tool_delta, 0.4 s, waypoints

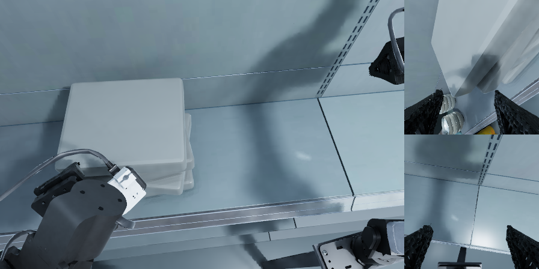R 349 364 330, -12 88 47, 97 1 25, 94. L -194 433 136, -25 61 75, 46 76 -46, 66. Camera 677, 0 89 46, 100 0 0

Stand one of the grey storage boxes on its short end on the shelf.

L542525505523510539499
